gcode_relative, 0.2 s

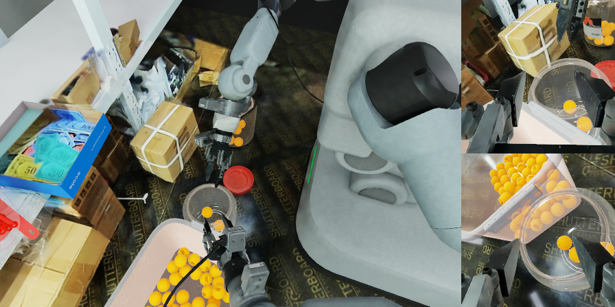R 318 205 288, 1 69 -72, 76 -47 -45, 52. L 260 331 332, 61 -71 -34, -79 -54 -29, 47. Camera 129 578 1023, 19 -54 -82, -94 -33 0

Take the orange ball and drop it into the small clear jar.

T1 G91 G1 X0.9 Y-6.5 Z11.8 A0.0 B0.0 C0.0 S52.6
T2 G91 G1 X0.0 Y0.0 Z0.0 A0.0 B0.0 C0.0 S47.2
